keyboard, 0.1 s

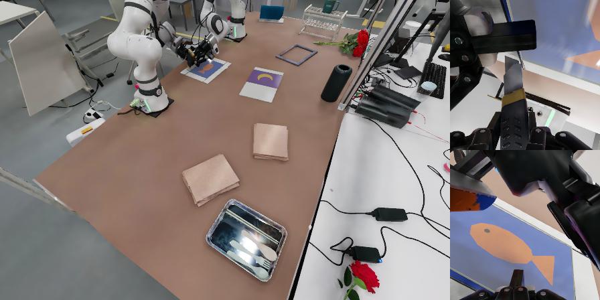R -210 743 1329, 76 40 -52, -31 -48 -82, 0. L -244 685 1260, -68 40 -61, 73 37 -57, 33. Camera 767, -1 80 59, 100 1 0

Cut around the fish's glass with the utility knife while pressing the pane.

L> d4 f2 s2 x33
